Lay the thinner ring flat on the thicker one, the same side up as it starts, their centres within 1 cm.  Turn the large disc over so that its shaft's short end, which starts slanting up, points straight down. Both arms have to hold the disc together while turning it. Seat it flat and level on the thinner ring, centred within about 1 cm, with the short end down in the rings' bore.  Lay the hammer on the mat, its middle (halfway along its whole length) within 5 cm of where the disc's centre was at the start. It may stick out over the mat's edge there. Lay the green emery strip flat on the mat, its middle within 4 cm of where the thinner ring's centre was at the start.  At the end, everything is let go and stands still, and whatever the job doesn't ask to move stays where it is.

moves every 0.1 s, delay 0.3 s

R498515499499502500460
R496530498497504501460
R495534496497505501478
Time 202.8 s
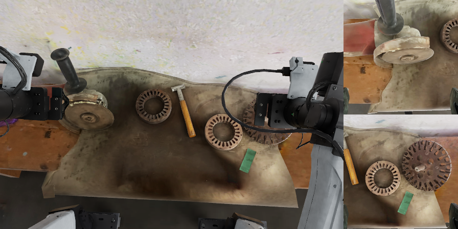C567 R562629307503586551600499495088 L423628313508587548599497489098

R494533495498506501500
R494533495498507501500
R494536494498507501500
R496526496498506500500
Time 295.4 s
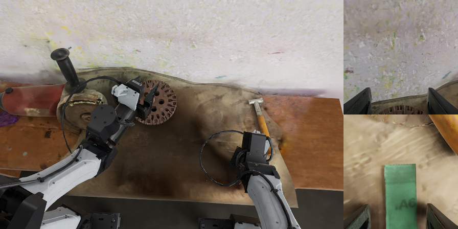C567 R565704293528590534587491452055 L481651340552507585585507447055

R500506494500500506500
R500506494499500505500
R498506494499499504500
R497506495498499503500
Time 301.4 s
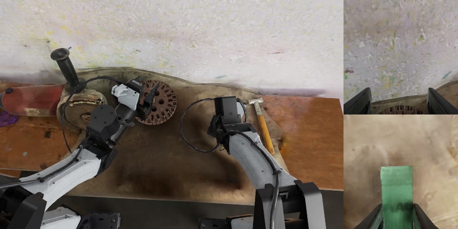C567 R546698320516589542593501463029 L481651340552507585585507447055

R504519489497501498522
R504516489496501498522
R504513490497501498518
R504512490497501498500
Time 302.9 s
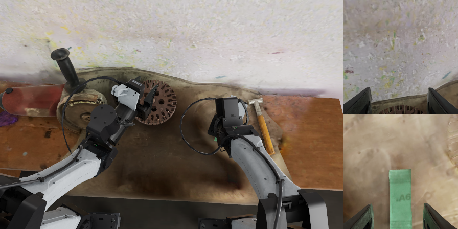C567 R546687315516590541593501463049 L481651340552507585585507447055

R503480499503502498500
R503497501502502498500
R503501498
R504501498
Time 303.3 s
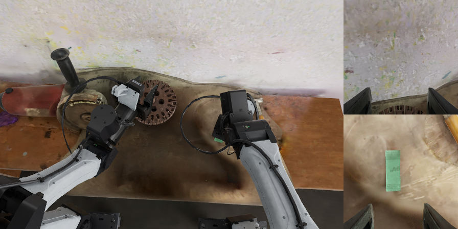C567 R545674310516591539593500463049 L481651340552507585585507447055

R504501498
R504501498
R504501498
R504501499
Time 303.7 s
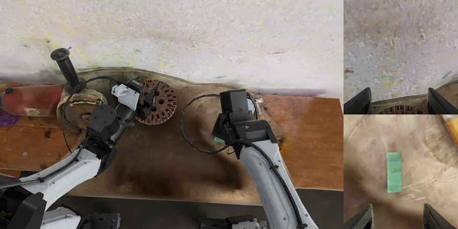C567 R545674310516591539593500463049 L481651340552507585585507447055

R503501498
R502502498
R502502498
R502502498
R501502498
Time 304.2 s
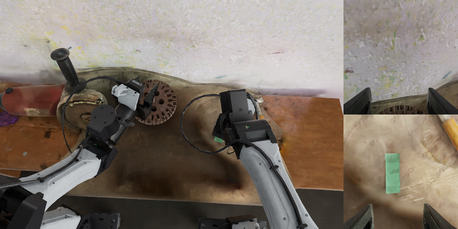C567 R546674310517590539592499462049 L481651340552507585585507447055

R502502498
R502502498
R501502498
R501502498
R502502498
R502502498
R501502498
R501502498
R501502498
R501502498
R501502498
R501502498
R501502498
R501503498
R501503498
R501503498
R501503498
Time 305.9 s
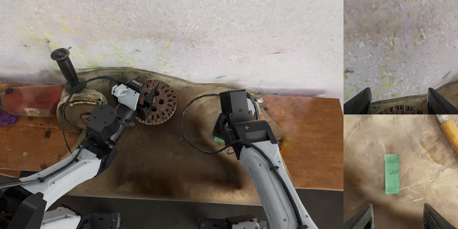C567 R546673310518590540592499462049 L481651340552507585585507447055

R501503499
R501503499
R501502499
R500502499
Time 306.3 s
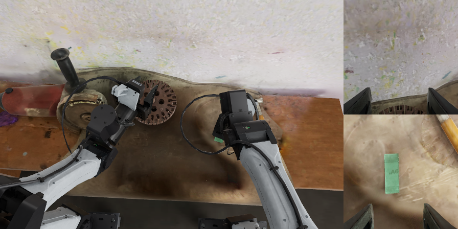C567 R546674310518590540592499462049 L481651340552507585585507447055

done
